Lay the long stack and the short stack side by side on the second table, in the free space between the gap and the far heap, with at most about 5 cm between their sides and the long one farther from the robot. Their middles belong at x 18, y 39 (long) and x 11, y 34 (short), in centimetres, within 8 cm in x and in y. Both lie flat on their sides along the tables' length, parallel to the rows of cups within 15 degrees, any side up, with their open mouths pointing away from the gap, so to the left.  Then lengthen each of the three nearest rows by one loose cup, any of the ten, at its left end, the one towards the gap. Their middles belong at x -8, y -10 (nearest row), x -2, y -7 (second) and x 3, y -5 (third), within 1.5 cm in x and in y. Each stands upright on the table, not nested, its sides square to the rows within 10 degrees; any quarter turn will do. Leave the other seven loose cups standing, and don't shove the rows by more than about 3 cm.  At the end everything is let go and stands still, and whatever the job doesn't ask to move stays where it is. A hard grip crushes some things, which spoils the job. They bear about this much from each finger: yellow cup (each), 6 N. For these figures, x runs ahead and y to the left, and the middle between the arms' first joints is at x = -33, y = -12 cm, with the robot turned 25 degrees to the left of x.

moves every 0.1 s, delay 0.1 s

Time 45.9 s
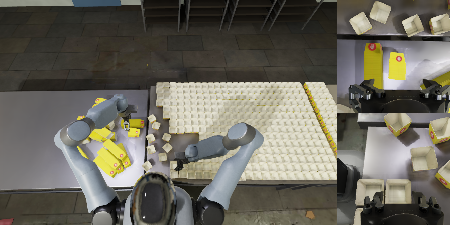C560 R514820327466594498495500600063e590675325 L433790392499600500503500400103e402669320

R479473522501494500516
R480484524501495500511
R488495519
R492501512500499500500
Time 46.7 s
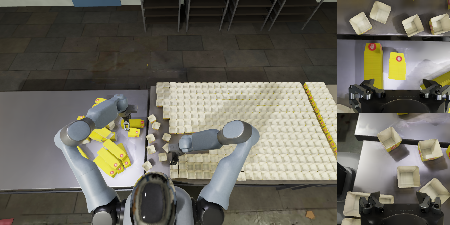C560 R504812336466594495487500599078e583670326 L433790392499600500503500400103e402669320

R495501507
R495501506500499500500
R495500505
R496499505
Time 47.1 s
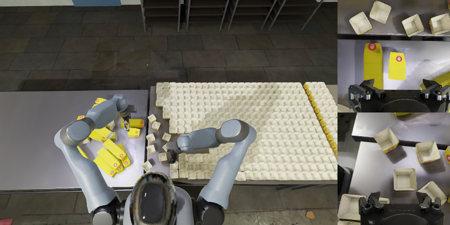C560 R502812339467594495486500599078e581671327 L433790392499600500503500400103e402669320

R497500504
R497500504500499500500
R496500504
R496500505
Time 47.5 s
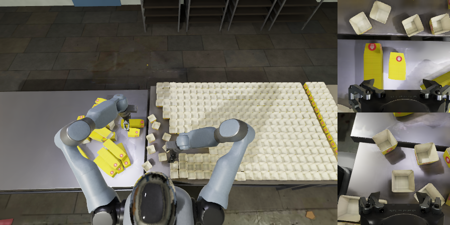C560 R501812340467594495485500599078e580671328 L433790392499600500503500400103e402669320

R496500504
R496500504
R496500504500499500500
R497500504
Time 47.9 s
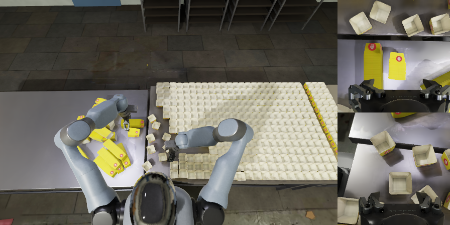C560 R500813341467594494484500599078e579671329 L433790392499600500503500400103e402669320

R497500505
R496500505
R497500503
R498500501
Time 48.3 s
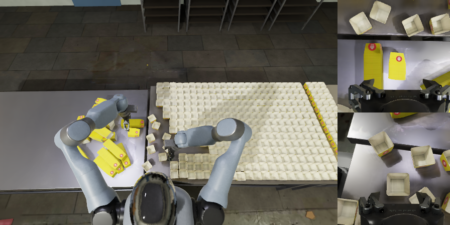C560 R498813343467594494483500599078e577672329 L433790392499600500503500400103e402669320

hold
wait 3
R496504501
R492509500501499500500
R494508500
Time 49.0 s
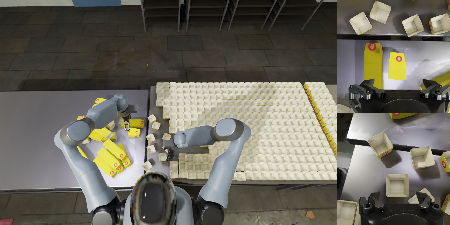C560 R497814343467594495483500599078e576672330 L433790392499600500503500400103e402669320

R495508500
R494510501
R494509499
R496510500
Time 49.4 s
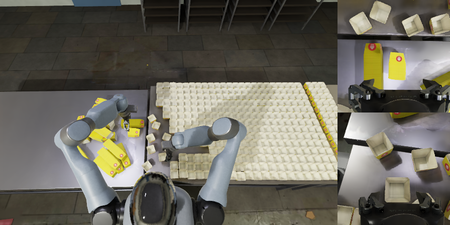C560 R495817342467594495482499598078e574676332 L433790392499600500503500400103e402669320

R496512501
R497509500e503513504
R497507500e504512502
R497507501
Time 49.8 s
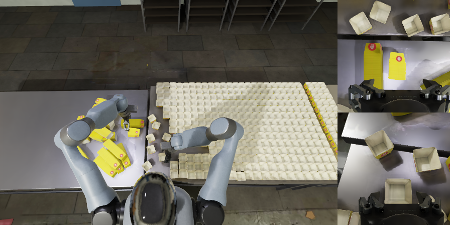C560 R493821342467594495482499598078e573679334 L433790392499600500503500400103e402669320

R498505500500500500475
R500502500500500500475
R500500501500500500482
R500500501500500500495
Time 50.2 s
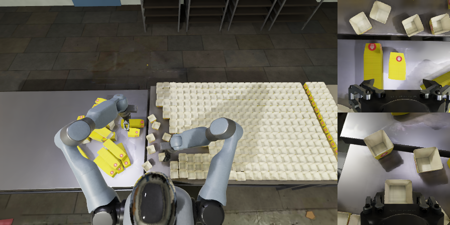C560 R492823342467594494483500598056e573681335 L433790392499600500503500400103e402669320

hold
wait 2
R500493500
R500486500
R500476501
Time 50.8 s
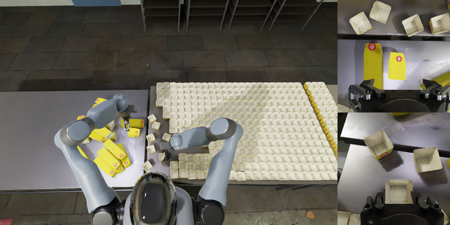C560 R493821342467594494483500598055e573680334 L433790392499600500503500400103e402669320

R500472500
R500472500
R500475499e510486490
R500485499e508494494
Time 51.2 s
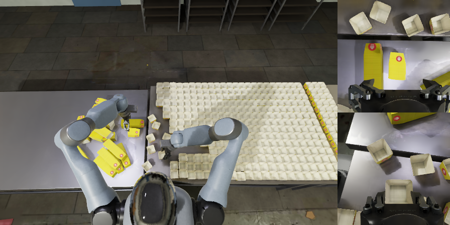C560 R493811342467594494483500598055e576674331 L433790392499600500503500400103e402669320

R499494500
hold
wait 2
R506500500500501500500
R512500501
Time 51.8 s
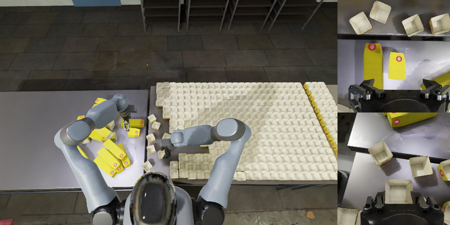C560 R493809342467594495483500599055e578672329 L433790392499600500503500400103e402669320

R516500502500502499500
R515500501500503499500
R514500501
R515500501500502500500
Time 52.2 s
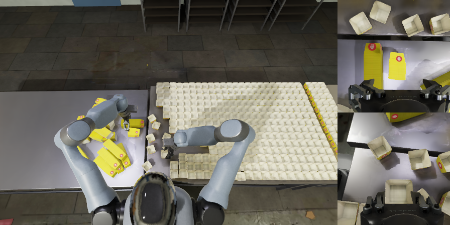C560 R498809343467594496486500599055e581672328 L433790392499600500503500400103e402669320

R515500502500502500500
R515500501500503500500
R515500501
R513500501500502500500
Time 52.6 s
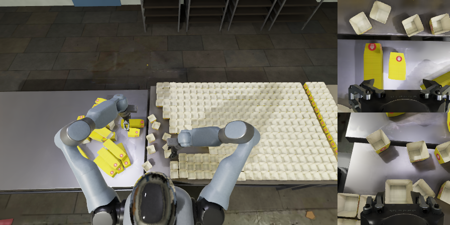C560 R504809344467594497489500599055e586671325 L433790392499600500503500400103e402669320

R511504501499502500500
R510509501500503500500
R510511502
R509511500500502500500
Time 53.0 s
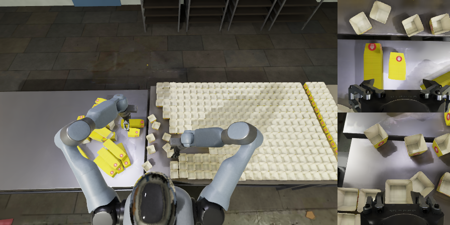C560 R508811345467594498492500600055e588672324 L433790392499600500503500400103e402669320

R507509501499502500500
R506508502500502500500
R504507501
R503508499
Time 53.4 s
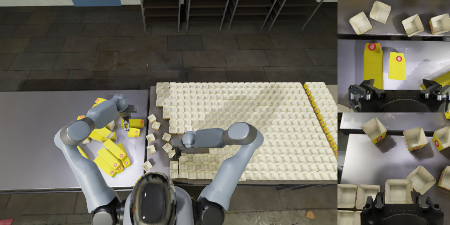C560 R511814345467594498494500600055e589674324 L433790392499600500503500400103e402669320

R502509499
R501508500500501500500
R501507500
R501506500
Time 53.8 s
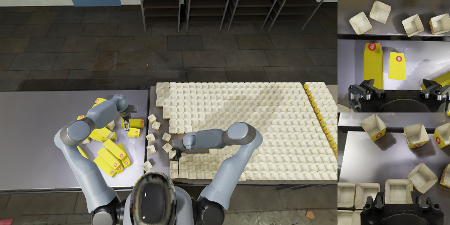C560 R511817345467594499495500600055e590676325 L433790392499600500503500400103e402669320

R501506500
R501506501
R501506500
R501505500
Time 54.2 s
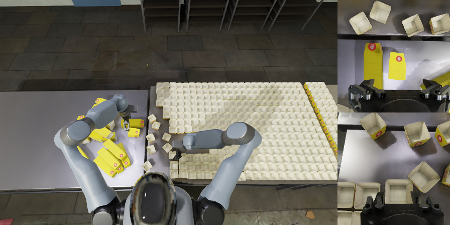C560 R512819345467594498495500600055e589677326 L433790392499600500503500400103e402669320

R502504500
R502504500
R502505500
R502505499
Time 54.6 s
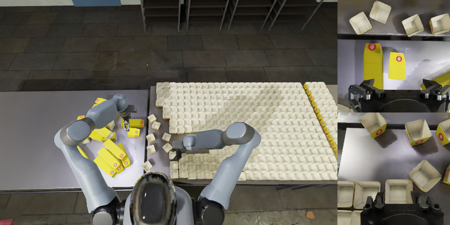C560 R512821344467594498495500600055e589678326 L433790392499600500503500400103e402669320

R503505499
R502505499
R502505500
R502503500
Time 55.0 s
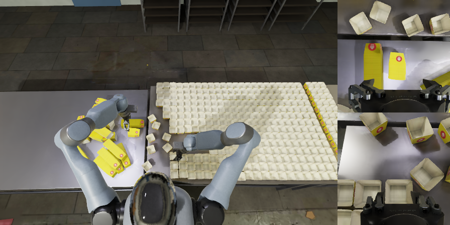C560 R513822344467594498495500600055e589679327 L433790392499600500503500400103e402669320

R501501501
hold
hold
R501500501500501500509
R501500501500501500509
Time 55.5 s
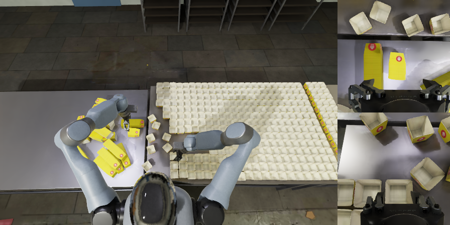C560 R513823344467594499495500600055e589680327 L433790392499600500503500400103e402669320

R501500500500500500507
hold
hold
hold
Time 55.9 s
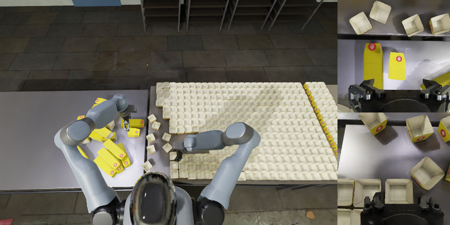C560 R513823344467594499495500600063e590679326 L433790392499600500503500400103e402669320

hold
R500489500
R500478500
R502462498
R504453495
R513451489500500500540
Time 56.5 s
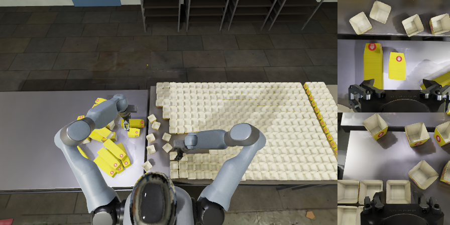C560 R514812344467594498495500600063e593673321 L433790392499600500503500400103e402669320

R522454482500500500540
R526461477500500500531
R526467477500500500512
R520476481
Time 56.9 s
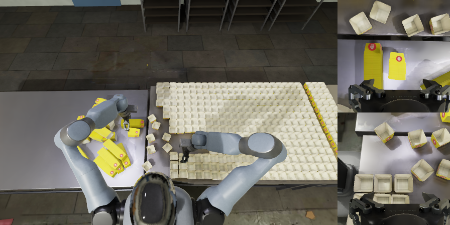C560 R523795337467594499495500600102e603662305 L433790392499600500503500400103e402669320

R515482487
R507491493e510500484
R502498497e506503494
hold
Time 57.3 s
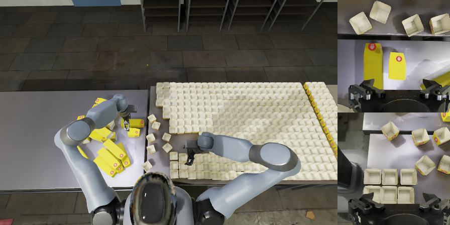C560 R529789334467594499496500600103e609659295 L433790392499600500503500400103e402669320

R500501498
hold
hold
hold
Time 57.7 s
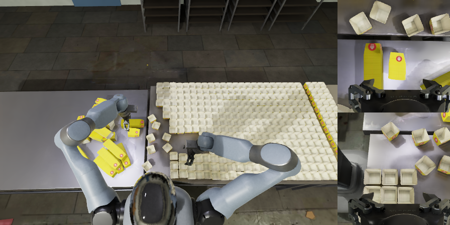C560 R528789333467594499496500600103e609659295 L433790392499600500503500400103e402669320

hold
hold
hold
hold
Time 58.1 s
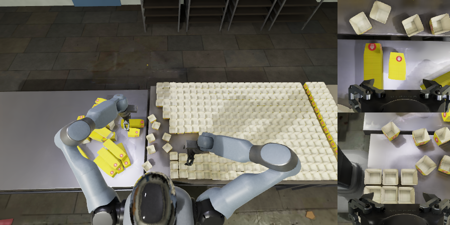C560 R528789333467594498495500600103e609659295 L433790392499600500503500400103e402669320

hold
hold
hold
hold
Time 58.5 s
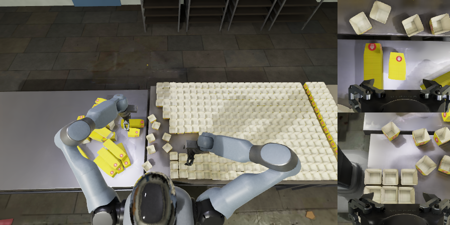C560 R528789333467594498495500600103e609659295 L433790392499600500503500400103e402669320

done
